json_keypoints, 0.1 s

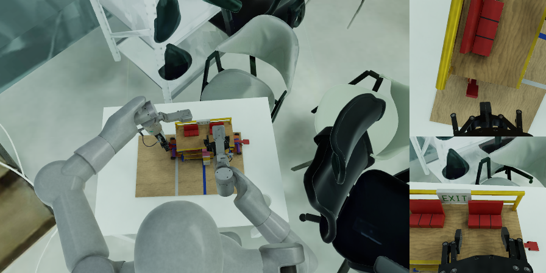R 491 -111 168, 86 2 -51, 6 -100 6, 61. L 501 94 134, -2 -18 -98, -95 -31 7, 0. Camera 18 -35 1278, 40 -2 -92, -7 -100 -1
{"right": {"points": [387.9, -113.3, 229.3, 488.8, -70.6, 165.8, 493.6, -151.1, 170.8]}, "left": {"points": [502.8, 115.9, 251.7, 491.2, 91.4, 134.4, 510.2, 97.5, 133.0]}}

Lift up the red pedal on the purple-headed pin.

{"right": {"points": [393.5, -150.6, 239.4, 487.3, -108.6, 170.6, 499.3, -166.9, 177.5]}, "left": {"points": [491.8, 119.2, 260.1, 481.3, 86.2, 144.8, 499.1, 94.9, 142.4]}}
